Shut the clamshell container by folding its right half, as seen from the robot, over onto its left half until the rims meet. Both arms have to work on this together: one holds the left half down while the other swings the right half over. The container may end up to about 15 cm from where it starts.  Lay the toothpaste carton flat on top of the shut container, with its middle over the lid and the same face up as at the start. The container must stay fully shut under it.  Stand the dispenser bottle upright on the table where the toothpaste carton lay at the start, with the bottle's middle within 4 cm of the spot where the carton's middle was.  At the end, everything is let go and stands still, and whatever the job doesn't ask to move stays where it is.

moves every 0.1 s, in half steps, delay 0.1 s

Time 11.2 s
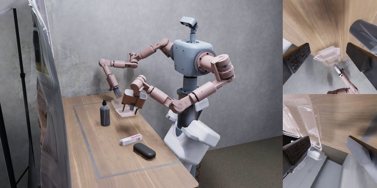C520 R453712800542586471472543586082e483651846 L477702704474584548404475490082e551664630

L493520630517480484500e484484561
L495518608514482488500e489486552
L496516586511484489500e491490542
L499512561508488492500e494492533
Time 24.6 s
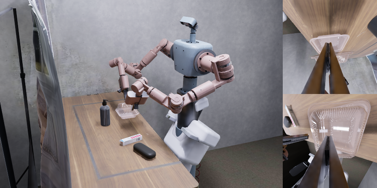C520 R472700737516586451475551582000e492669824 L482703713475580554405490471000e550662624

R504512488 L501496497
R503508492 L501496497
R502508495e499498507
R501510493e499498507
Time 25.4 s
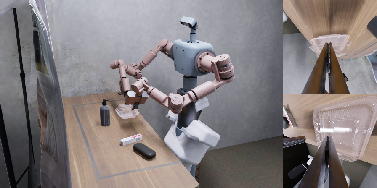C520 R473703734515587452475550583000e492670823 L482703712475580554405490471000e550662623

R503506497
R501508497
R499508498
R501506497
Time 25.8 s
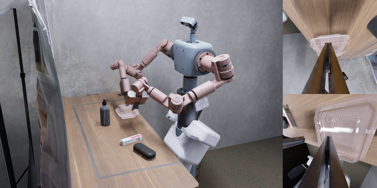C520 R473705734515586452475550583000e493670823 L482702712475580554405490471000e550662623

R501504497
R500504500e496496510
R500506500e496494510
R498506501
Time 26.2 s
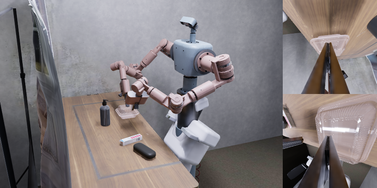C520 R473706733515587452475550583000e493670823 L482702712475580554405490471000e550662623

R499504498
R501506497
R499506498
R500504500
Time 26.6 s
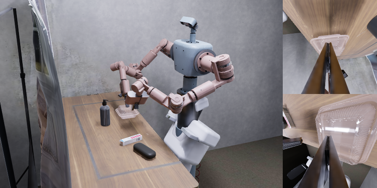C520 R473707733515587452475550583000e493670824 L482702712475580554405490471000e550662623

R502504499
R502504499
hold
hold
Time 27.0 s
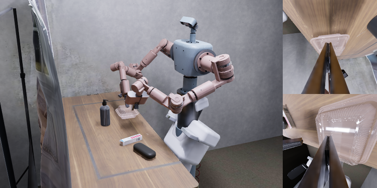C520 R473707733515586452475551583000e493670824 L482702712475580554405490471000e550662623

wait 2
R500490500 L500494500
R500480500 L500488500
R500472500 L500482500500500500534
R497466499 L498478501500500500534
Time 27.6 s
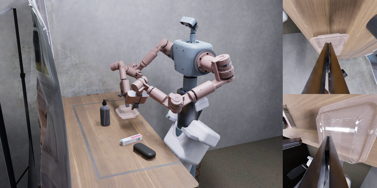C520 R473705733515587453476550583000e492669823 L482701712475580554405490471018e550661623

R497464499501500502527 L498476501500500500540
R500464500501500502527 L500478500500500500528
R500468500498500501540 L500480500501500502512
R499472498498500501540 L500482500
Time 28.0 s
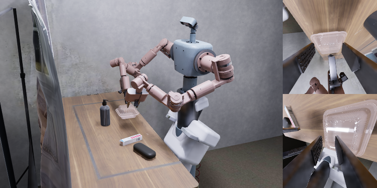C520 R473698733514587452475550583046e489666822 L482696712475580554405490471061e548659623

R500484500500500500536 L500490500
R498494501500498500520e492490506
R500500500500498500505e494492507
hold
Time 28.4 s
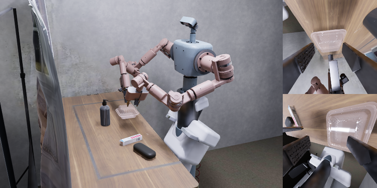C520 R474695733515587452475550583082e488665822 L482695712474580554405489471061e548658623

hold
R492498497498506496500e499500498
R474494485497522486500e497498493
R450488473493540473500e496496484
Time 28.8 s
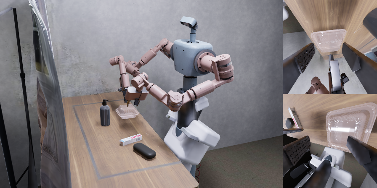C520 R471695732515586451483551584082e488664821 L482695712474580554405489471061e548658623

R429484464492556460500e495494476
R414482460489568448500e492492471
R405484459486574441500e493492468
R402488462485576433500e493490468
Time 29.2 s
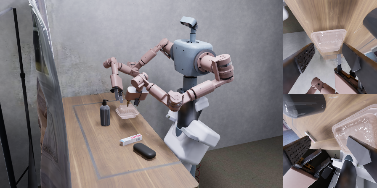C520 R454692724517576437543552574082e486663816 L482695712474580554405489471061e548658623

R406494465486574428500e493488466
R416500470488568429500e493488466
R429506475488558434500e494488470
R446510479489548442500e495490476
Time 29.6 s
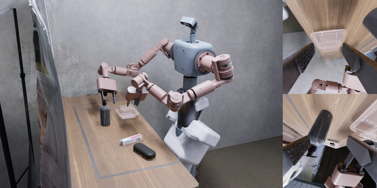C520 R436693718516560422592520534082e485661810 L482695712474580554405489471061e548658623

R462510486492536454500e497494482
R479506491496520474500e497496488
R492500497498508490500e498498496
hold
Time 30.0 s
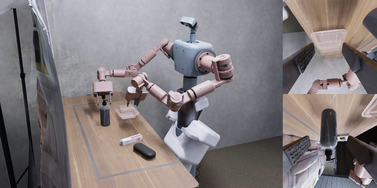C520 R432694716514554417599500517082e485660807 L482695712474580554405489471061e548658623

hold
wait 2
L500504496496502502500e500498500
L501512480490508506500e500498496
L498524460478516515500e502500488
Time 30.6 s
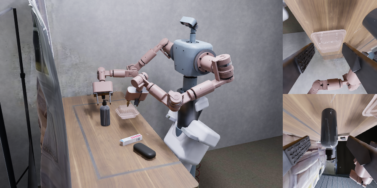C520 R431694716514554417599500517082e485660807 L482695711474581553404487474061e548658622

L498534438467522520500e504500483
L497540419458528524500e505500481
L497540404452534526500e507502475
L496538389446536527500e509502470
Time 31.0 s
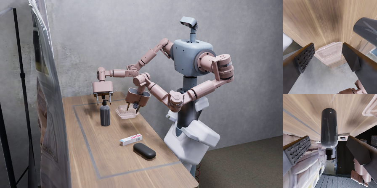C520 R431694716514554417599500517082e485660807 L482703695469589534406466502061e549658618

L493532378442538526500e510500468
L492522371438540523500e510500468
L493512367437538520500e510500468
L496502370436536518500e511500469
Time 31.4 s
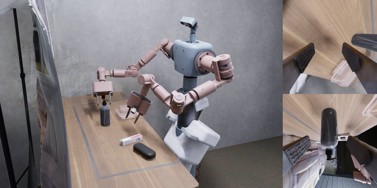C520 R431694716514554417599500517082e485660807 L481708669459591504420462546061e551658612

L498492375438534512500e511500469
L500484385441530509500e510498472
L501480398448524506500e511498474
L504478414454522504500e510500477
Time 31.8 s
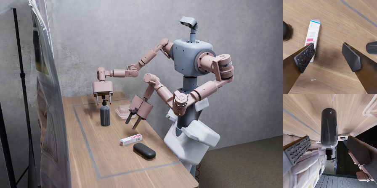C520 R431694716514554417599500517082e485660807 L481705645450583477437484576061e553658607

L503478429462516503500e509500481
L505484448472510501500e507500486
L503490471485506500500e505500491
L502496488e502500495
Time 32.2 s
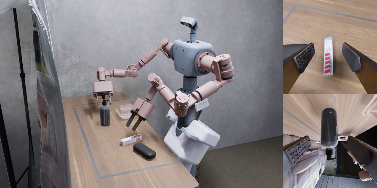C520 R431694716514554417599500517082e485660807 L482702634447577465444500583061e555658604

hold
hold
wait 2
R500506489 L500512500
R501512480 L500524500
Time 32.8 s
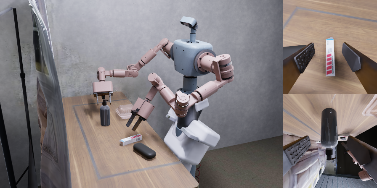C520 R431694716514553417599500516082e485660807 L482702634447577464445500583061e556659604

R503512475 L503530501e522538517
R503510475 L503530501e524542521
R505508474 L505532502502496499500
R505508474 L501530502
